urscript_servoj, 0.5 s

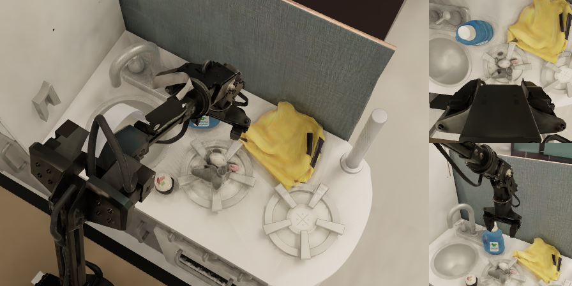R joints 4 18 19 5 50 -12, 329 33 178, 5 4 -100, 24 -97 -3, 56. Camera 41 -175 990, 30 22 -93, 59 -80 0
servoj([0.0750, 0.3187, 0.3315, 0.0889, 0.8678, -0.2076])
rq_move(0)

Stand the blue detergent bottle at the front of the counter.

servoj([0.2012, 0.4138, 0.2561, 0.0784, 0.7449, -0.1025])
